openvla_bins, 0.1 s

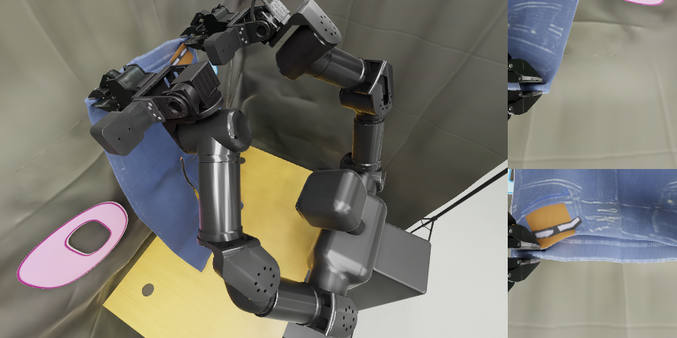R -157 -319 584, -88 -10 47, -28 -68 -68, 9. L -288 -134 457, -91 -6 41, -27 -67 -69, 9. Camera 1309, 0 -57 -82

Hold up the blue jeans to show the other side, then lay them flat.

128 128 128 128 128 128 0 128 128 128 128 128 128 0
